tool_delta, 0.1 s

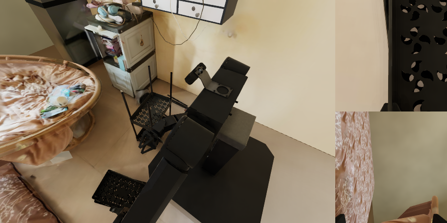R -128 672 296, -60 1 -80, -1 -100 0, 66. L -279 1033 59, -61 76 21, 33 0 94, 3. Camera 1097, 0 78 63, 100 0 0

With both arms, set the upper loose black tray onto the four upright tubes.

R500500500500500500501 L512501488500500500497
